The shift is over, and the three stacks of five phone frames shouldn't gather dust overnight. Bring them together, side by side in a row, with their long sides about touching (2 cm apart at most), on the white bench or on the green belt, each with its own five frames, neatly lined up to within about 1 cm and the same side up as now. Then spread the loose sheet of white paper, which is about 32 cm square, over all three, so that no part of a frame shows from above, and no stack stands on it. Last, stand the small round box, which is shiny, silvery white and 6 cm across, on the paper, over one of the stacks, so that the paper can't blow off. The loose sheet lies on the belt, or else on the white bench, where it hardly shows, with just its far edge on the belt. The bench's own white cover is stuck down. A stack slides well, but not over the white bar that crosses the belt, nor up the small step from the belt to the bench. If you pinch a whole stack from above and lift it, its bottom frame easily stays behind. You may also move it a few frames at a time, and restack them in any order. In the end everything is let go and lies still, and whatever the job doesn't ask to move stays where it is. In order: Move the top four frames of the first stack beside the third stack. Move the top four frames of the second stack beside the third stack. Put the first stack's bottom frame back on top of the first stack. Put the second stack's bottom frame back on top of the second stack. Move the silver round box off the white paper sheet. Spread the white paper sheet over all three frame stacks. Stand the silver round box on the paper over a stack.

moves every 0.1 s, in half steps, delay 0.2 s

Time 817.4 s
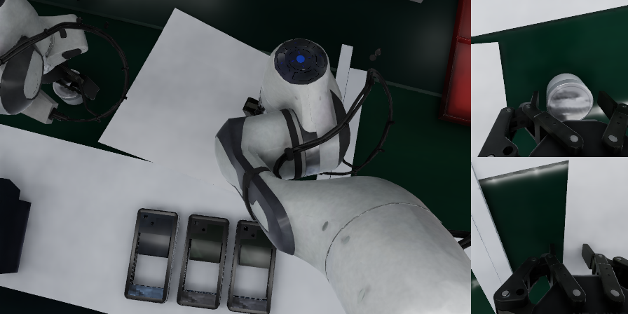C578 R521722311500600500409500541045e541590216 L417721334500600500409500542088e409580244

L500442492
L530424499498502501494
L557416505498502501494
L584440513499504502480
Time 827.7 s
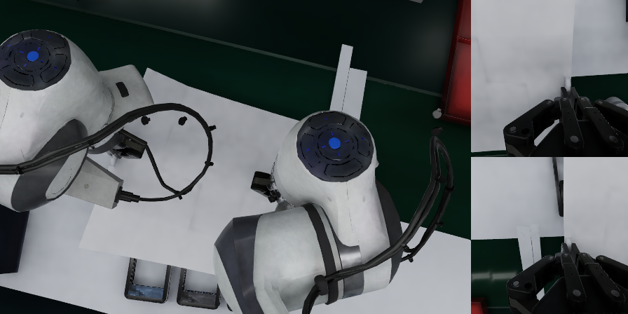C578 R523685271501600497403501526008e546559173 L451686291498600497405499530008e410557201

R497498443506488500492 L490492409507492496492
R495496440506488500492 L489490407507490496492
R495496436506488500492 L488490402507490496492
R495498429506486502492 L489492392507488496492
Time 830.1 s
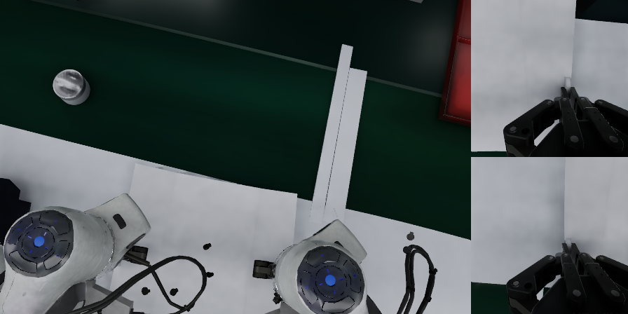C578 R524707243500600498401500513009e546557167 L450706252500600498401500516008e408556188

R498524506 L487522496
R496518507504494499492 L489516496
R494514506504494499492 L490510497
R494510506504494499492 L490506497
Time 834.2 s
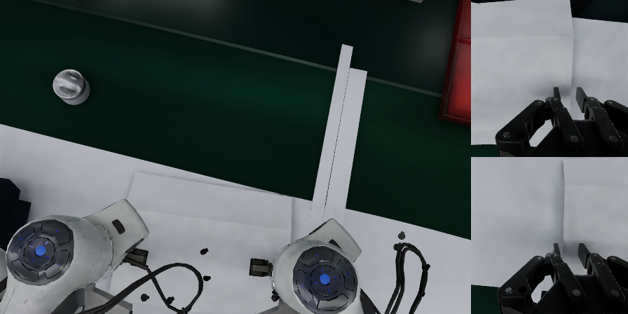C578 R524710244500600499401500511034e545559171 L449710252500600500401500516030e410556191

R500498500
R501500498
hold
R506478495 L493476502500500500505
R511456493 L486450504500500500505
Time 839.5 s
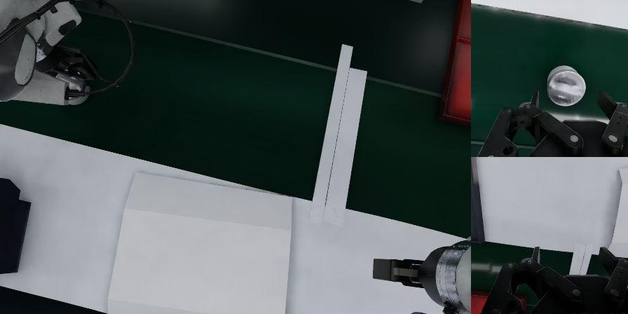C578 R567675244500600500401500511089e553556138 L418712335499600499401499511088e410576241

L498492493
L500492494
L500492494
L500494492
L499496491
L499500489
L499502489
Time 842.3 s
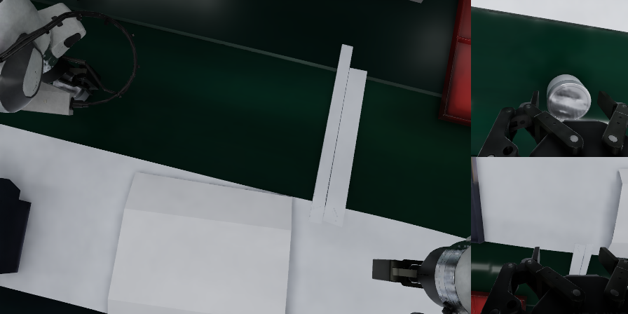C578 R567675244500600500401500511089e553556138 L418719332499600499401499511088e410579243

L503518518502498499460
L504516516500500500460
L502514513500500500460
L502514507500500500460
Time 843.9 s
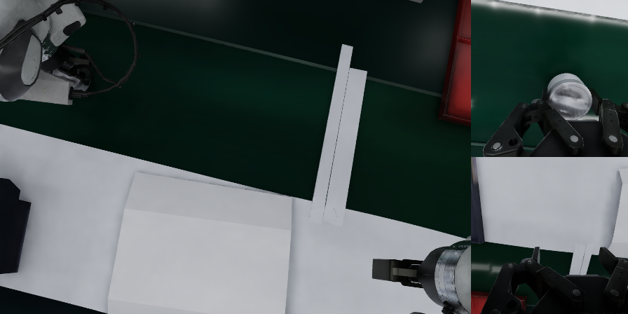C578 R567675244500600500401500511089e553556139 L420713336500600500401500513062e410577242

L541442400499514504490
L542464390499514504490
L543472386498514506490
L530474409501512504490
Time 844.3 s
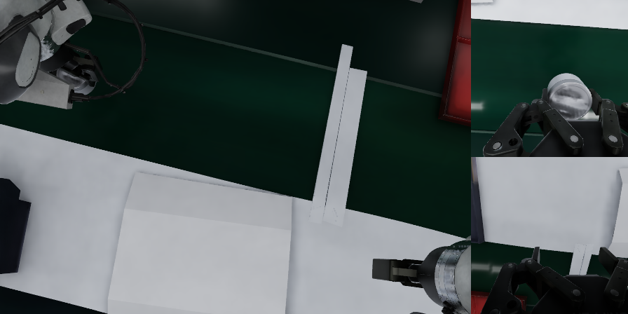C578 R567675244500600500401500511089e553556139 L428702328502600499402502520062e411570232

L529472411503510505490
L531470411505510506490
L538470403505512506490
L530468415505508506490
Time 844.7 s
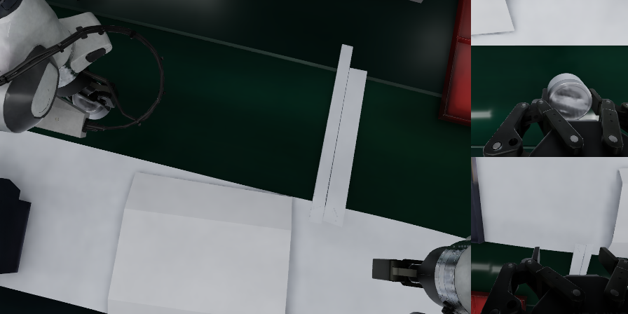C578 R567675244500600500401500511089e553556139 L436702318502600498404503527062e412567227

L531468413505508506490
L531468411506508506490
L536470404506508506490
L525472418506506506490
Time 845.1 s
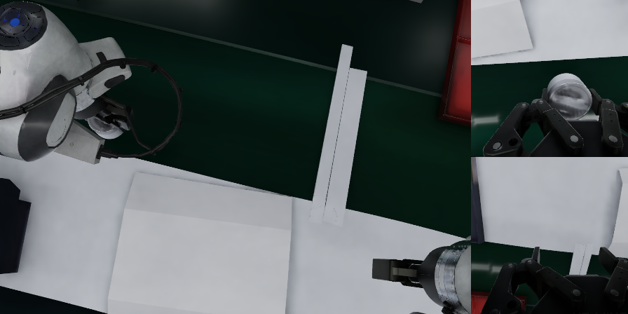C578 R567675244500600500401500511089e553556139 L443702308502600497405503532062e413564222

L526470414506506506490
L529470413506508506490
L535472406506510506490
L524472422506506506490
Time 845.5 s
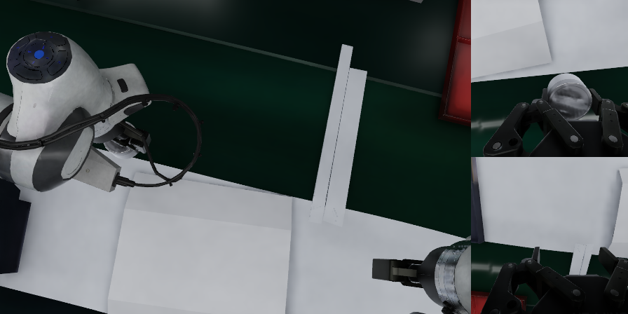C578 R567675244500600500401500511089e553556139 L451702299502600497407503537062e414562217

L525472420506506506490
L525472418507508504490
L532474409509508505490
L522474423509506505490
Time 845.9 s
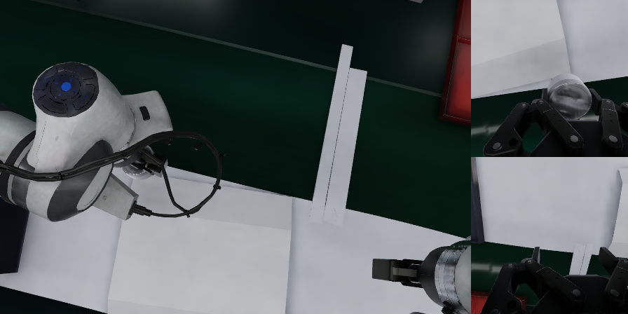C578 R567675244500600500401500511089e553556139 L459702289502600496409503542062e415561212

L523474419507506504490
L525472418507508504490
L531474413507508504490
L522474427508506502490
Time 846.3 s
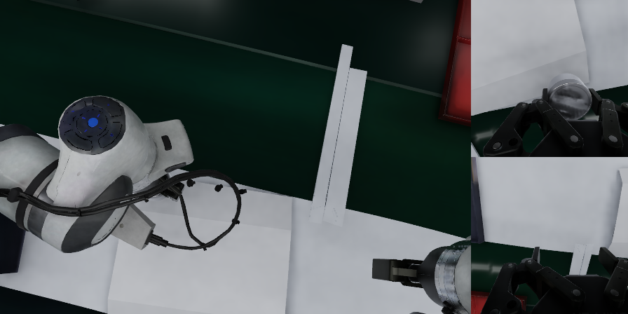C578 R567675244500600500401500511089e553556139 L466702279501600496412503547062e416560208

L523474424508504502490
L525474420508506502490
L531476411508506502490
L521476425508504502490
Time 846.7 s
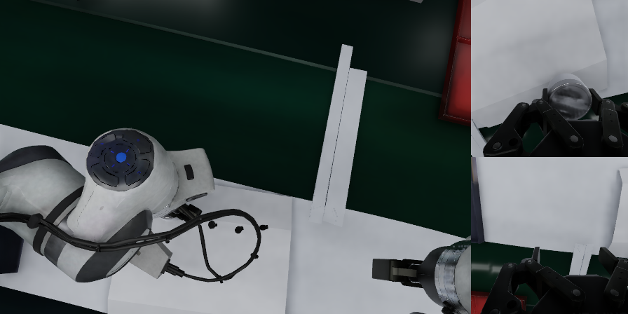C578 R567675244500600500401500511089e553556139 L473702270500600497414502551062e417559204

L523476425508504500490
L523476424506504500490
L526476422506504500490
L519476431506504500490
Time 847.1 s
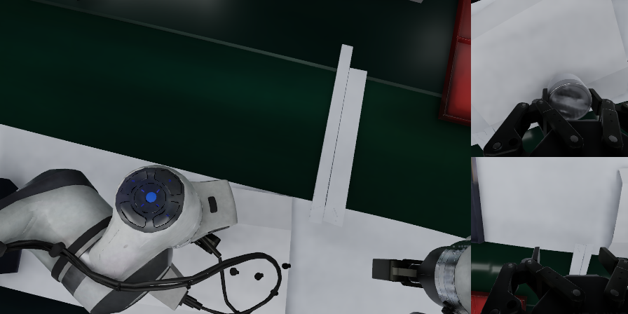C578 R567675244500600500401500511089e553556139 L481701260500600497417502556062e418558201

L511488443508502502490
L501498454508500502490
L495506463508500500490
L493510469508500502490
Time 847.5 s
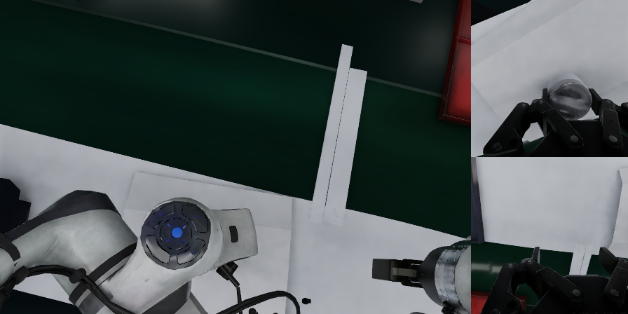C578 R567675244500600500401500511089e553556139 L487702252500600497419502559062e419558199

L488514478508498502490
L486516485506498502490
L484518491506498502490
L483518495505498504490
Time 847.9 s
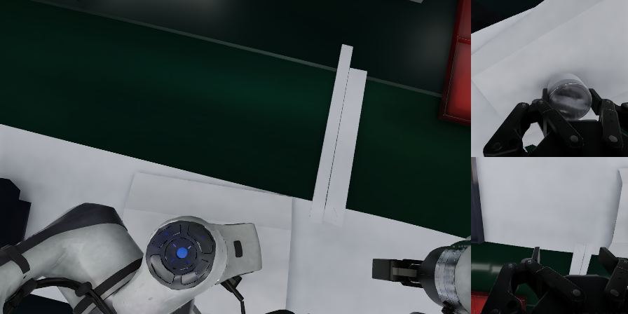C578 R567675244500600500401500511089e553556139 L488704249501600497419502559062e420558200

L482518497507498504490
L484518499507500504490
L484512499507500504490
L482506499507500504490
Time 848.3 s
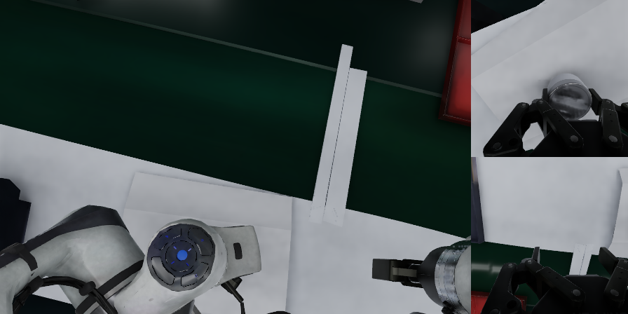C578 R567675244500600500401500511089e553556139 L488707248501600497419503559062e421559202

L481500500507498504490
L482496503507498504490
L482494503507498504490
L482494503507498504490
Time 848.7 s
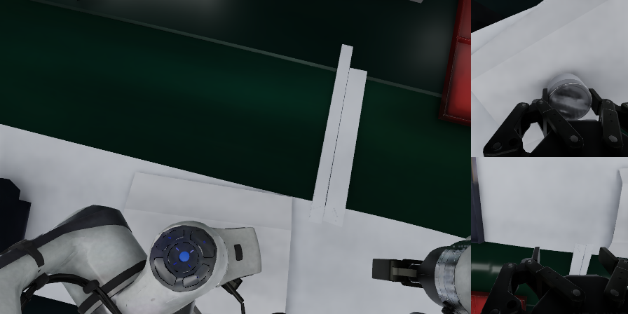C578 R567675244500600500401500511089e553556139 L488708248501600497419503559062e422559203

L483494501506500502490
L486494498
L489494496
L492492498
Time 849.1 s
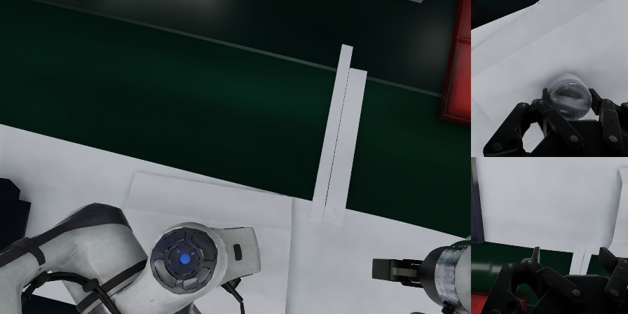C578 R567675244500600500401500511089e553556139 L487709248500600498419501559062e422559203

L494488498
L496488499
L498492499
L498496499
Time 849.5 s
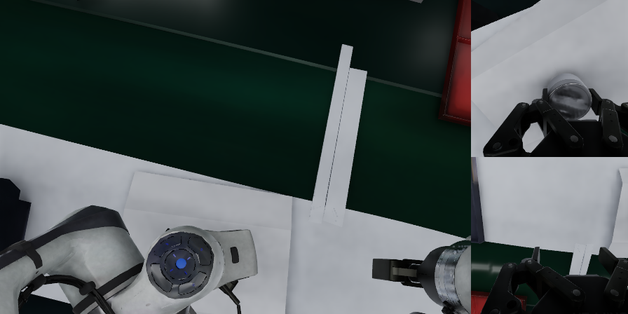C578 R567675244500600500401500511089e553556139 L486708248500600500419500559062e421559202

hold
hold
hold
hold
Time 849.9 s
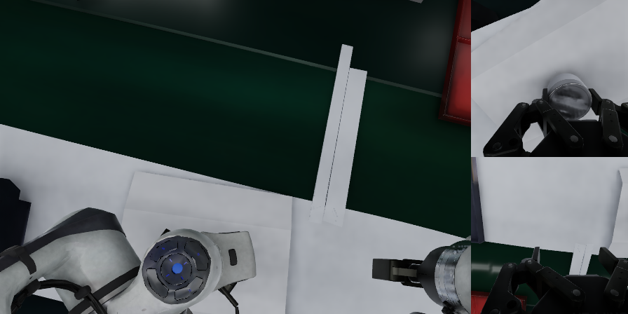C578 R567675244500600500401500511089e553556139 L486707248500600500419500559062e421559201

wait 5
L502506501
L502508501
L502508501499498502526
L502508501499498502526
L502508501499500502526
L504508501500502500519
L504508501500502500507
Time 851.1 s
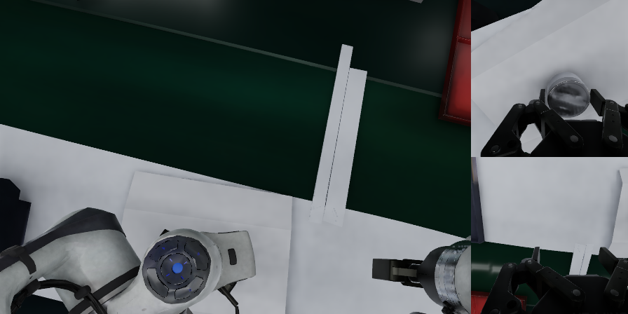C578 R567675244500600500401500511089e553556139 L485707248500600500419500558081e421559201

L504508501
L504506501
L506504502
L507502504
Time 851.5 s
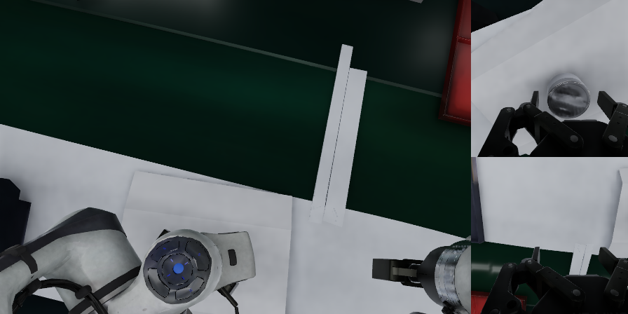C578 R567675244500600500401500511089e553556139 L485708248499600500419499559088e421559201

L507500504
L507500504
L505500504
L503482503
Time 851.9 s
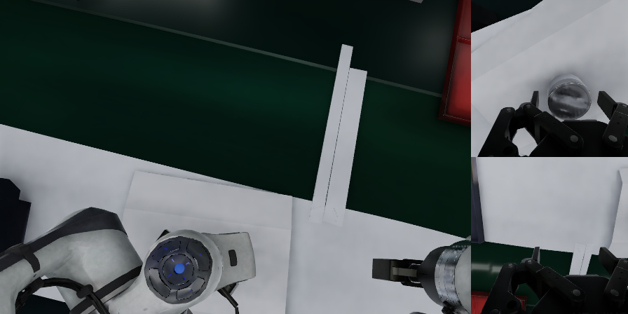C578 R567675244500600500401500511089e553556139 L486708248499600500419499559088e421559201

L501464502
L500442500
L495422496
L490390493
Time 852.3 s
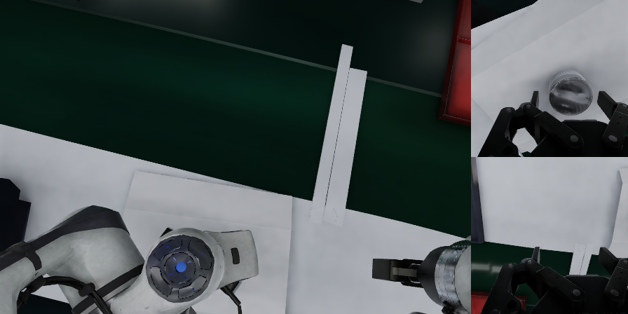C578 R567675244500600500401500511089e553556139 L487707249500600501419500559088e420559200

L487362488
L486342483
L487332481
L486374477
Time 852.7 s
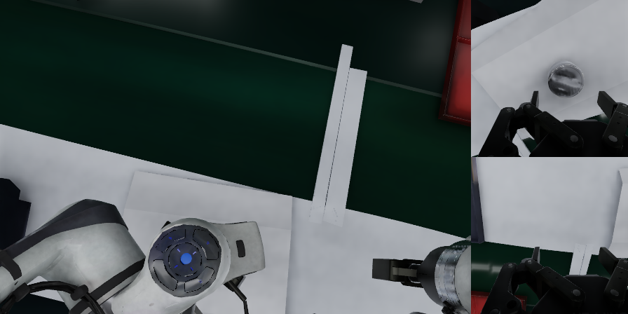C578 R567675244500600500401500511089e553556139 L488693251498600501418498558088e415557192

L489422476
L489464474495504496500
L491490474492504498500
L491496474490504497500
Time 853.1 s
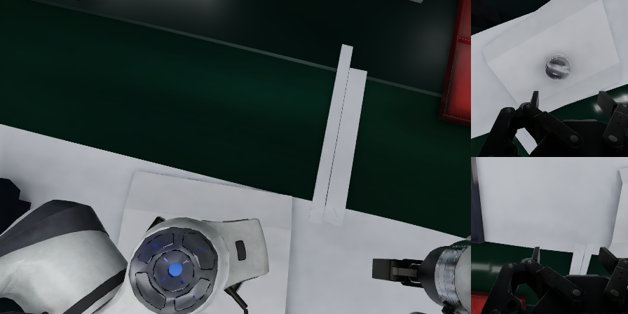C578 R567675244500600500401500511089e553556139 L487678251498600504418496558088e408556182

L491496474490504497500
L492494479494502498500
L492494485
L493492489
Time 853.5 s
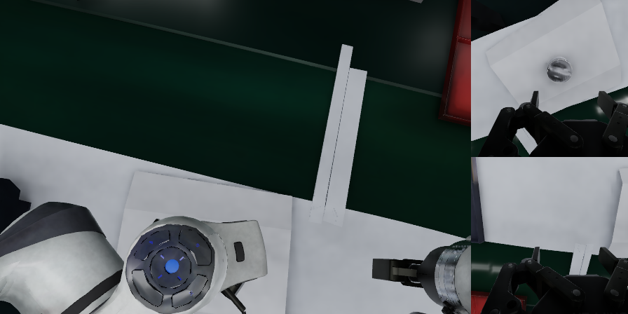C578 R567675244500600500401500511089e553556139 L487678249499600500419499559088e408556181

L494492492
L495494496
L496496499
hold
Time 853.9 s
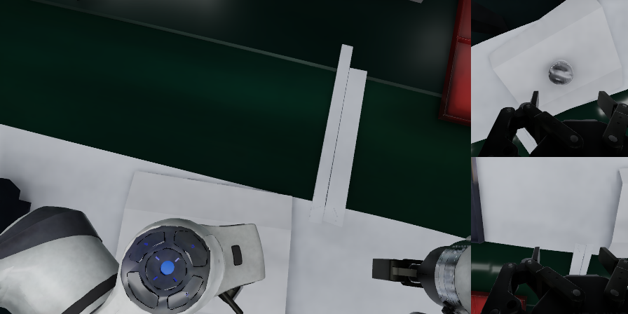C578 R567675244500600500401500511089e553556139 L486678248499600500419499559088e407556180

hold
L502502501
L504502501
L504502501
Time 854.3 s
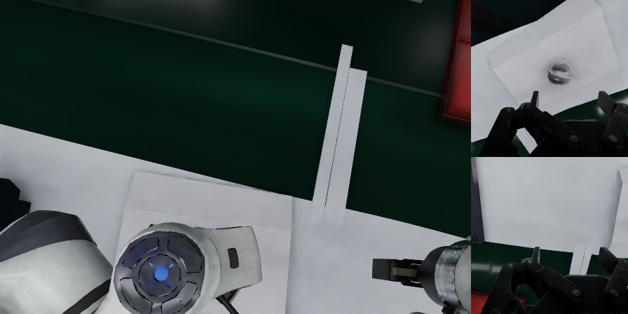C578 R567675244500600500401500511089e553556139 L486677248499600500419499559088e406556179

L504502501
L504502501
L504502501
L504502501
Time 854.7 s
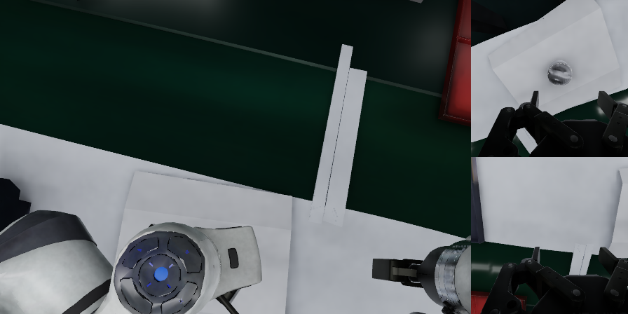C578 R567675244500600500401500511089e553556139 L486677248499600500419499559088e406556179

L504502501
L504502501
L503502503
L503502503
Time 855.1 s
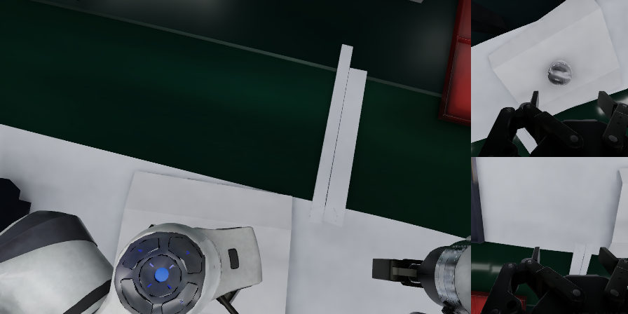C578 R567675244500600500401500511089e553556139 L486677248499600501419499559088e406556179

L503502503
L503502503
L503502503
L503502503
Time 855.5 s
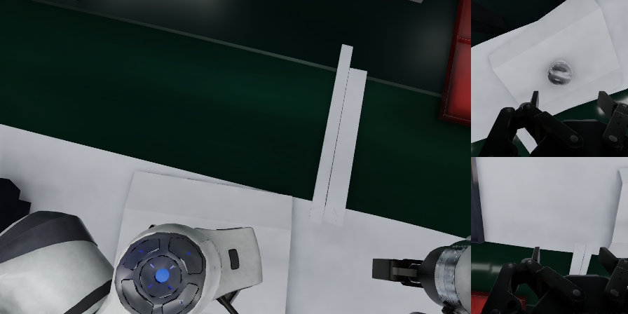C578 R567675244500600500401500511089e553556139 L486677248499600501419499559088e406556179

L503502503
L503502503
done
